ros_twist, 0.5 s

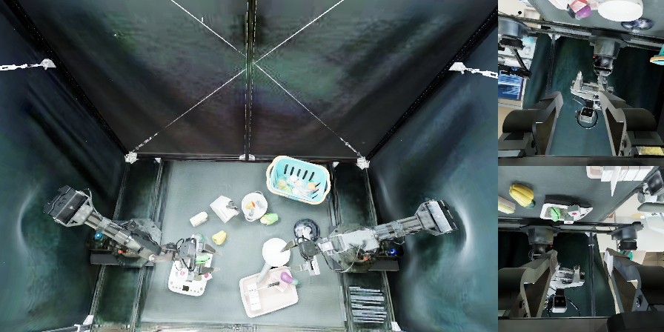R -79 -147 219, -20 85 -49, -98 -22 3, 50. L -94 93 233, -7 -96 -27, 99 -3 -16, 42. Camera -206 -1 1244, 44 -1 -90, 2 -100 2

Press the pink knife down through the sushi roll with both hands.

right_twist: {linear: {x: -0.100, y: 0.034, z: -0.157}, angular: {x: -0.80, y: -0.25, z: 0.13}}
right_gripper: {position: 0.049}
left_twist: {linear: {x: -0.130, y: -0.118, z: -0.167}, angular: {x: 0.52, y: -0.19, z: 0.34}}
left_gripper: {position: 0.042}
